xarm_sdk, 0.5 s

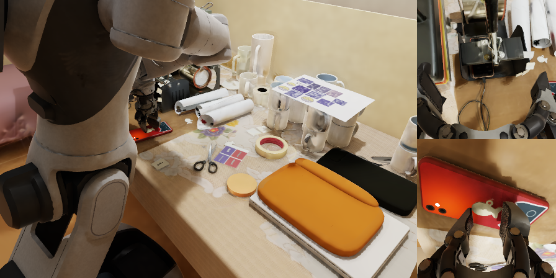R 229 138 23, 0 -1 -100, 99 11 0, 37. L 359 334 231, 80 -25 -55, -28 -96 3, 120. Camera -315 -660 617, 61 56 -56, 68 -73 1
right.set_servo_cartesian([229.0, 137.7, 23.4, 179.9, 0.5, 96.6])
right.set_gripper_position(262)
left.set_servo_cartesian([358.8, 333.8, 230.9, 177.1, -56.4, -13.7])
left.set_gripper_position(847)

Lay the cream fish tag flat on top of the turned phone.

right.set_servo_cartesian([229.2, 137.9, 36.3, 179.9, 0.4, 96.6])
right.set_gripper_position(375)
left.set_servo_cartesian([358.9, 333.7, 231.1, 177.2, -56.3, -13.9])
left.set_gripper_position(850)
